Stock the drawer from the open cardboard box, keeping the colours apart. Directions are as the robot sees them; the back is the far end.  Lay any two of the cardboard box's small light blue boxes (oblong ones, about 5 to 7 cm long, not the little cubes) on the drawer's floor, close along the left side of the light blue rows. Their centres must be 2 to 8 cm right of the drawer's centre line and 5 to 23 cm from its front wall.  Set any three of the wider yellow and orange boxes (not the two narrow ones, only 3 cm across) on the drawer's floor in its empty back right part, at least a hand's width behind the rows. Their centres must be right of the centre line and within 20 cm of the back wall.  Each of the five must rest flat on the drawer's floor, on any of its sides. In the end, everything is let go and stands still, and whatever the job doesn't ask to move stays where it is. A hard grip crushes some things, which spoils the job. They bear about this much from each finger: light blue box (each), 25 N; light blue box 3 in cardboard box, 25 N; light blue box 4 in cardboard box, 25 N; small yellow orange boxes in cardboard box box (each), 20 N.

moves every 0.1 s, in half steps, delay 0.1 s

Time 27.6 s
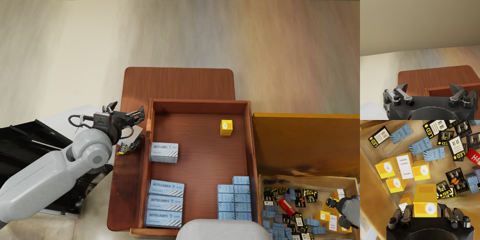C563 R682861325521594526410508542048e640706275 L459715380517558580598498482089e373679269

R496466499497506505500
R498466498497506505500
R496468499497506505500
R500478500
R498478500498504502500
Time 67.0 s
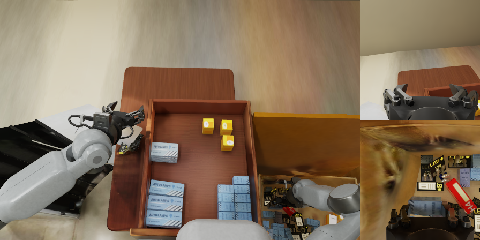C563 R618881326484599500599516499061e628720293 L459715380517558580598498482089e373679269

R504474499
R502472500
R504468497
R503468495
R503468495
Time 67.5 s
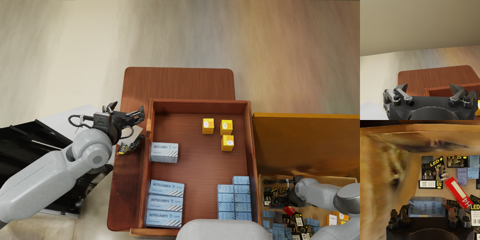C563 R618874326484599500599516499061e630714292 L459715380517558580598498482089e373679269

R503468495
R502468498
R502474500e504474497
R502486500e499482504
R502494500
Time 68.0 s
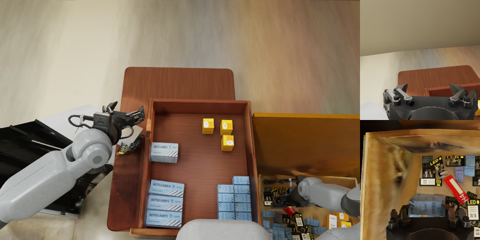C563 R618868325485599500599515499061e633708289 L459715380517558580598498482089e373679269

hold
hold
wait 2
R499490506
R500478512500498500500
R502472516
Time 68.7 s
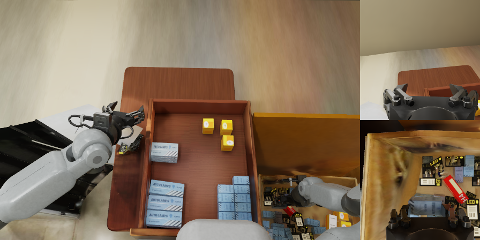C563 R618866326484599500599516499061e633706289 L459715380517558580598498482089e373679269

R506472515500498500500
R506472513
R504472514500498500500e493472509
R504472514e490470514
R506472513502496500500
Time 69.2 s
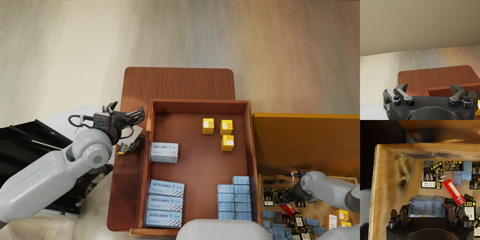C563 R619860329484599499599516501061e633702289 L459715380517558580598498482089e373679269

R502470516502496500500
R500470512500496500500
R500470514498496500500e486472516
R502472514498496500500e481468523
R504472515500494498500
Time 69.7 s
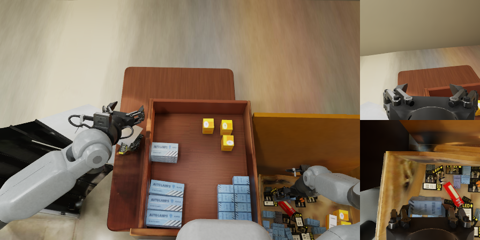C563 R618853331483599499599517503061e632696290 L459715380517558580598498482089e373679269

R502470516502494498500
R500470512
R500470512500496500500e477468522
R500470514498494500500e470466531
R502470512497492496500
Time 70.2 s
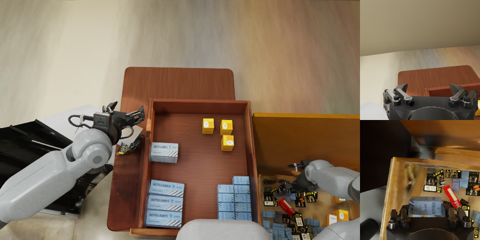C563 R618846334483599498598517508061e629689293 L459715380517558580598498482089e373679269

R501470516498494498500
R500472510498494498500e478472518
R500470514500494498500e475470520
R500470512500494498500
R498470512498494500500
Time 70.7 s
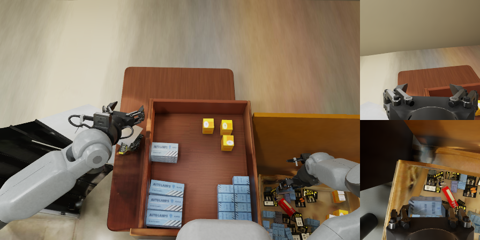C563 R618840337485599495598516512061e624683297 L459715380517558580598498482089e373679269

R498470510498494500500
R498470514498494498500e478476514
R496470513498494498500e474474516
R496470511498494498500
R498470510498494498500
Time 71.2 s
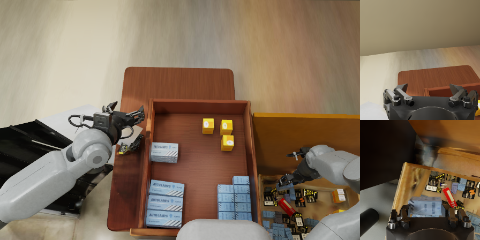C563 R617833339485599493597516517061e620678299 L459715380517558580598498482089e373679269

R496472511498494498500
R496470511498494498500
R496470511496492501500e472478515
R496470511496492501500e470478517
R500472512497492496500
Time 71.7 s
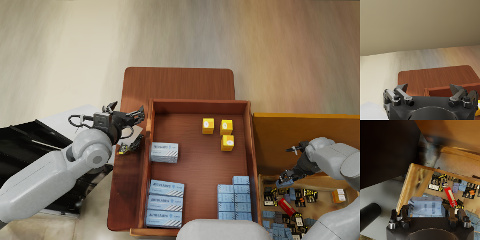C563 R615825341485598489596517522061e616673301 L459715380517558580598498482089e373679269

R496470511498494498500
R493470509498494498500
R495470509496494499500e474480512
R494470511496492499500e468482515
R498472512498492498500
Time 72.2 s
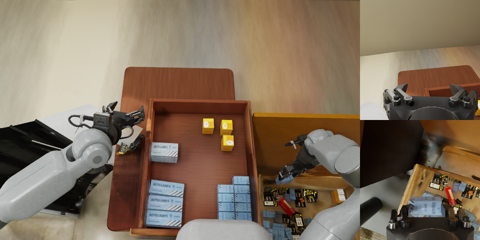C563 R613818343486598485595518526061e611668303 L459715380517558580598498482089e373679269

R496470511498494498500
R495470509496494499500
R494470511496492499500e470484513
R494472513498492498500e468484513
R496470513498492498500
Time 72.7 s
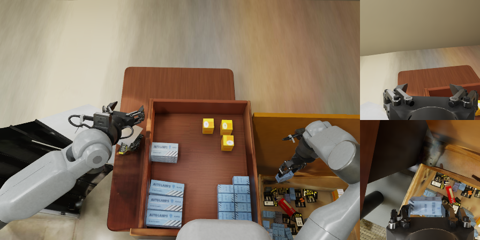C563 R611812345487597481593519531061e606665305 L459715380517558580598498482089e373679269

R496470511496492499500
R496470511496494499500
R496470513496494499500
R496470513498492500500
R496472513498492500500
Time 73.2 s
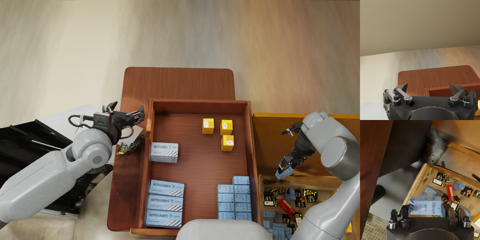C563 R609804347488596476591520537061e600662307 L459715380517558580598498482089e373679269

R494472511496494499500e469488511
R494470511496494499500e465488512
R496470511498492498500
R498472510498492498500
R496470511498492500500
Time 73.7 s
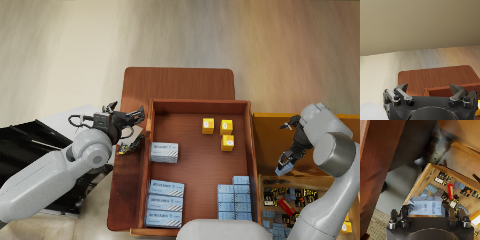C563 R607798348489596473589522541061e595659308 L459715380517558580598498482089e373679269

R494470511496492501500
R494470511496492501500
R494472513498492498500
R493474509498492498500
R491472509498492500500
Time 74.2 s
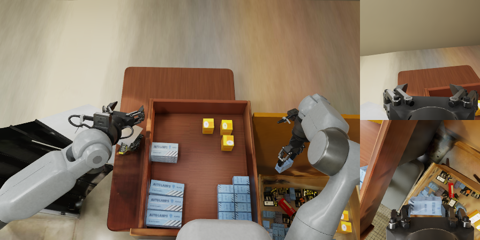C563 R605790350491594468585524547061e591657309 L459715380517558580598498482089e373679269

R491472509498492502500
R491472509498492500500
R491472507500492500500
R489470508500492500500e497488494
R489470508498494500500
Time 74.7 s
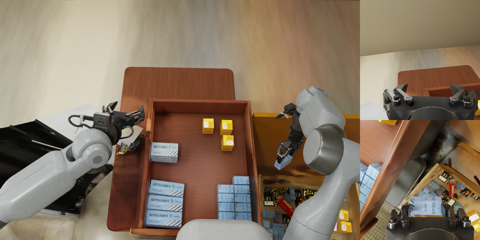C563 R602783351492594466582526552061e587655309 L459715380517558580598498482089e373679269

R483472509498494502500
R485474506500492502500
R481474505500492502500
R478474501498492502500
R478476501500490502500e500488490
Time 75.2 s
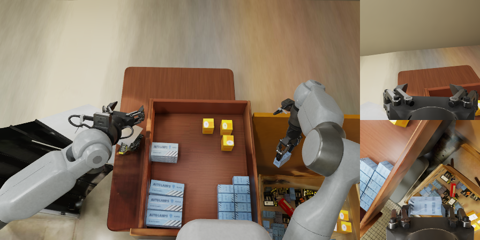C563 R599777352493593464578528556061e586652308 L459715380517558580598498482089e373679269

R480476501500490502500e504486487
R476476502501492504500
R480476499500494502500
R480476499500492502500
R475478498500492502500
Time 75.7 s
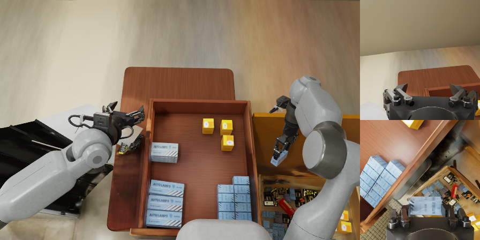C563 R594771352494593463573529561061e585649305 L459715380517558580598498482089e373679269

R473482496500492502500
R472484492501492504500
R472484492503490504500
R474484492502492502500
R472482492502492502500
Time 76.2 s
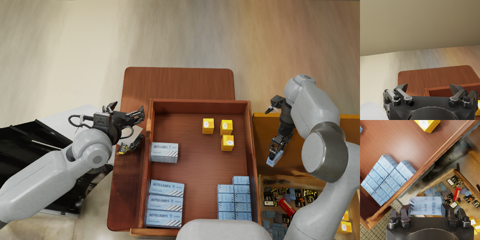C563 R588767350494593463568530566061e582645303 L459715380517558580598498482089e373679269

R474484492502490502500
R481488495500492502500
R481492495502494502500
R476492492502494502500
R470492487503492504500
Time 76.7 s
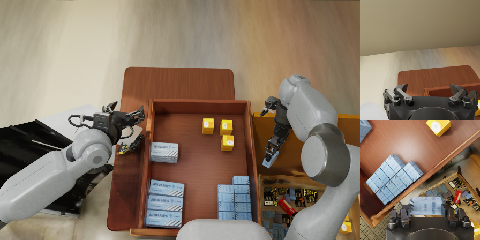C563 R583764347495593464564531570061e581642300 L459715380517558580598498482089e373679269

R470492487503490504500
R472492486505490503500
R472492488504492501500
R472492486502492502500
R478494491502494502500
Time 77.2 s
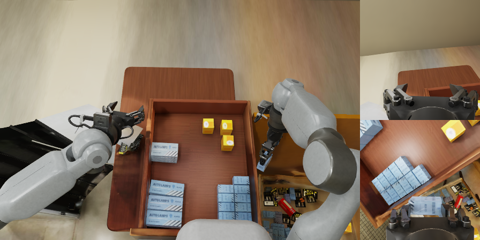C563 R577763344495594466558530576061e580638296 L459715380517558580598498482089e373679269

R480496491503494504500
R478498487505492503500
R473500484505492503500
R471498484505492503500
R471498484502492502500
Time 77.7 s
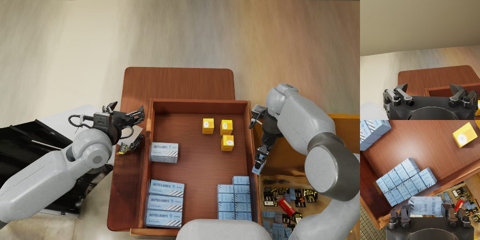C563 R572762341495595468553529580061e579635292 L459715380517558580598498482089e373679269

R471498484502492502500
R473500484505492503500
R480500489504494501500
R480498489502494502500e488488488
R476500488504492501500
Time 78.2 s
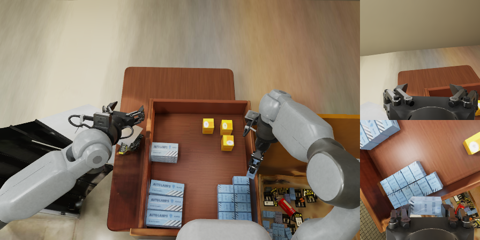C563 R566762337495595470548528583061e579632288 L459715380517558580598498482089e373679269

R475500484504492501500
R473500482504492501500
R473500484504492501500
R473500482505490503500
R473500484505492503500
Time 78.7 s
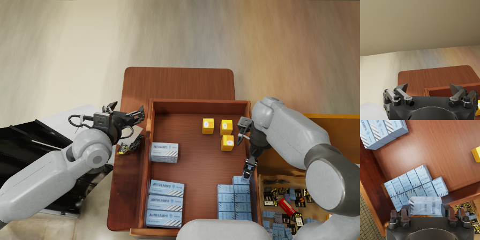C563 R560763333496596473542526587061e577630285 L459715380517558580598498482089e373679269

R480500489502494502500
R480500489502494502500
R478500487504492501500
R473500482504492501500
R473500482504492501500
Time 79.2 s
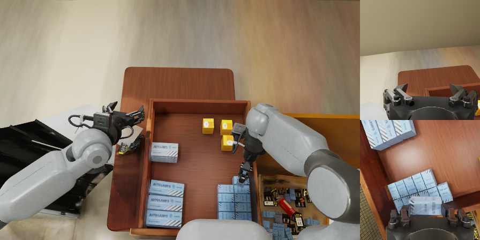C563 R555763329496597476536524590061e577628282 L459715380517558580598498482089e373679269

R473500484502492502500
R473500484502492502500
R473502484504492501500
R480502487504494501500
R480504487502494500500
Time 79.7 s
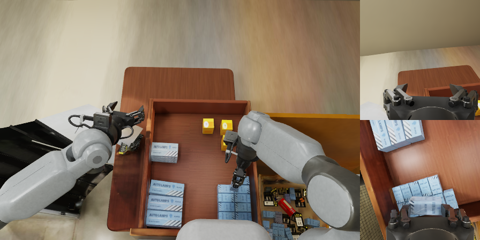C563 R549763325496598478531522593060e576626279 L459715380517558580598498482089e373679269

R478506487502494500500
R475508484502492502500
R475508484502492502500
R475508484502492502500
R475508484504492499500
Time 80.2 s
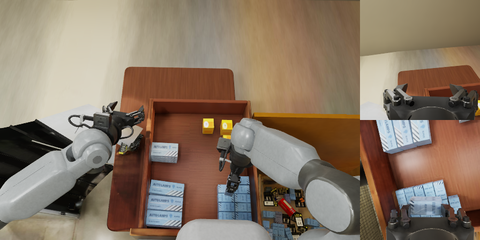C563 R544765322496598480526521594060e575626279 L459715380517558580598498482089e373679269

R475508484504492499500
R482504489502494500500e508502501
R484510490502494500500e511506508
R480518489502494502500
R479522483500494502500
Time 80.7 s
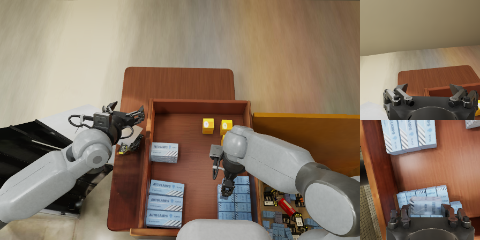C563 R539767319498598483520518596060e574626279 L459715380517558580598498482089e373679269

R481522485500494502500
R482524487500492500500
R481524485500492500500
R479524485500492500500e501512520
R486516488e508510515
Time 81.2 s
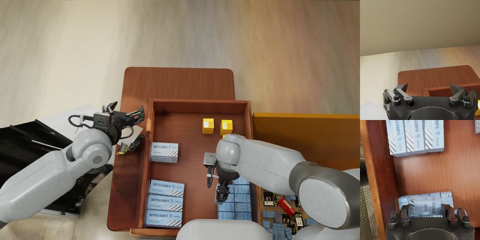C563 R535772316498599483516517597060e573627282 L459715380517558580598498482089e373679269

R489518492500496502500
R491524495500496502500
R491530491500494500500
R491530491500494500500
R491530491500494500500e507520529
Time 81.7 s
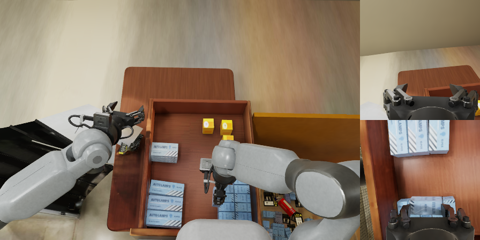C563 R533777315498599484512516598060e573629286 L459715380517558580598498482089e373679269

R493532491500494500500e511522531
R488532490498494502500
R493522493
R495522497500496500500
R498526500
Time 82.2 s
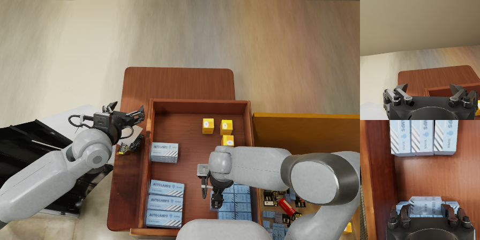C563 R531784313499599484507516598060e573633292 L459715380517558580598498482089e373679269

R498530498500496500500e507524529
R497532496e511528531
R495532497498496502500
R496530499
R498528500
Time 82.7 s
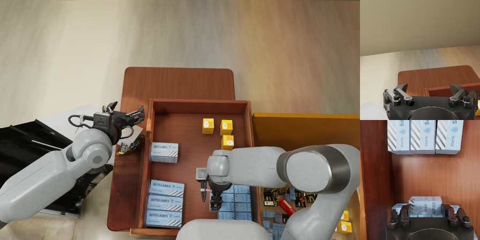C563 R531792313499599484504516599060e574639299 L459715380517558580598498482089e373679269

R500524500
R500522500
R500522502e509522521
R500522500e511524520
R498518500
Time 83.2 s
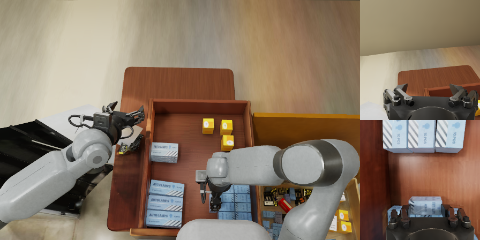C563 R531797313499599484504516599060e573643303 L459715380517558580598498482089e373679269

R496516501
R498516502
R498514500
R500512500
R500512502
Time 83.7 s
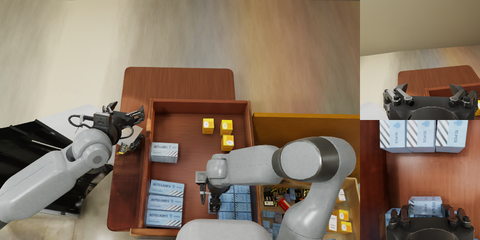C563 R531800313499599484504516599060e574646306 L459715380517558580598498482089e373679269

R500512502
R500512502e508516511
R500512502e508516513
R496512501
R496510503
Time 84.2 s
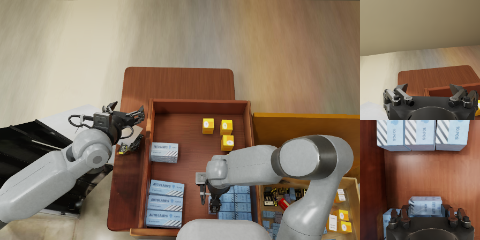C563 R531803313499599484504516599060e574648308 L459715380517558580598498482089e373679269

R496510503
R498512502
R498512502
R500510502
R500506502500498500516
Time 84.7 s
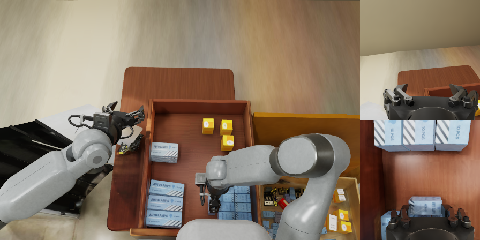C563 R531806313499599484504516599060e574650309 L459715380517558580598498482089e373679269

R500504502500498500516
R500502500500500500513
hold
hold
hold
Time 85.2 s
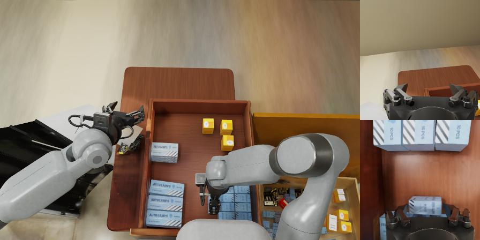C563 R531806313499599484503516599076e574650309 L459715380517558580598498482089e373679269

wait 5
R498468502e505476479
R498408502e517434439
R497388507e522424422
R494432513e515454451
R497478509
R498496500
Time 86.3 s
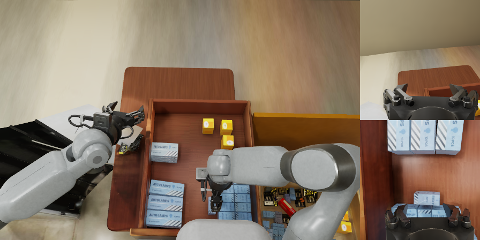C563 R531791313499599484503516599076e578640299 L459715380517558580598498482089e373679269

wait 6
R499494508e508500499
R499482531501502506500e534506495
R504466566502504514500e569514489
R521450596503508518500e604526480
R547438616505514519500e627540470
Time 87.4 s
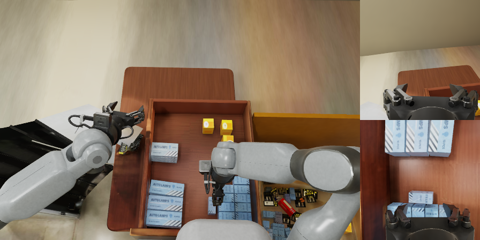C563 R532786320495598483502517599076e586642297 L459715380517558580598498482089e373679269

R582436623505520519500e641554458
R619440613503526518500e646566447
R651452596500532514500e638578436
R669466569498534512500e625584432
R668482540496534511500e606582429
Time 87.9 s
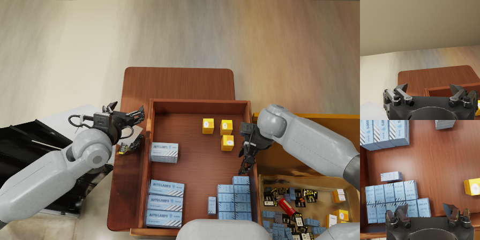C563 R560772345481597487517516597076e617656286 L459715380517558580598498482089e373679269

R654496514493532507500e585576434
R621504499493528505500e561562448
R574506494495518505500e535540466
R530506497499508504500e516518485
R506504499
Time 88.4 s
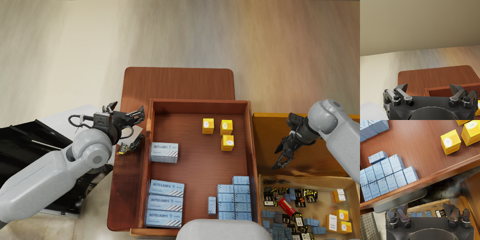C563 R589771347474596487535522591076e633670274 L459715380517558580598498482089e373679269

hold
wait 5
R502506502e499500504
R503524508498506502500e500508510
R508552513497512505500e499520520
R515582516495518505500e501532530
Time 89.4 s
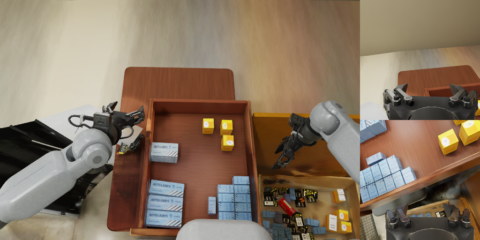C563 R589774348472595488538523590076e634672275 L459715380517558580598498482089e373679269

R525608514493522505500e500544536
R536634511491528506500e500558538
R549658504490534504500e502568538
R567678489488540498500e502578536
R586694470487544494500e501584530
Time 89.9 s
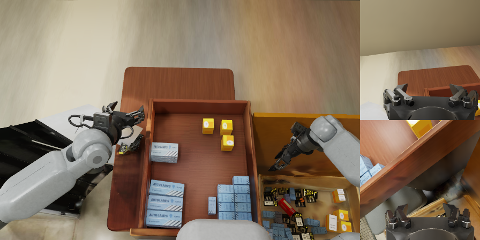C563 R597804353465593491557528577076e634684282 L459715380517558580598498482089e373679269

R606702451488544488500e501590522
R628706423487544482500e502592514
R644700398486546476500e503594504
R662688373485544470500e501592496
R669668354485540468500e502590488
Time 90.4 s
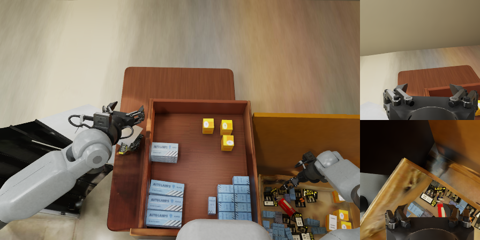C563 R627851340477597497586522546076e634705286 L459715380517558580598498482089e373679269

R673642339484536464500e501584480
R668616334486530462500e502574475
R657588338486524464500e502564473
R639562351487520468500e502556473
R616540374490516473500e500544476
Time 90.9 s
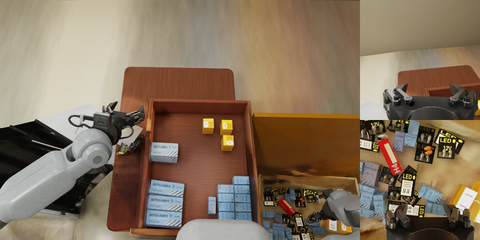C563 R667880305506599490598496519076e635722282 L459715380517558580598498482089e373679269

R584524406493512481500e501532480
R552512441494506487500e500520488
R522506474497502494500e501508494
R503504495
R498502500
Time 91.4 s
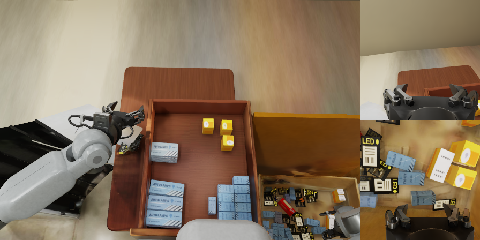C563 R683885288517597484598485512076e635728278 L459715380517558580598498482089e373679269

hold
R496502503
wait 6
R500512500
R504524499
R506530497500502500500
R503522495
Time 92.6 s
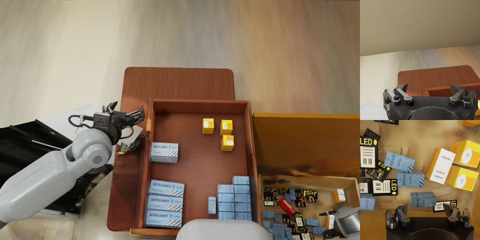C563 R683888288517597485598485511076e633731279 L459715380517558580598498482089e373679269

R501522496
R502528498
R502532498
R501530496
R501530496
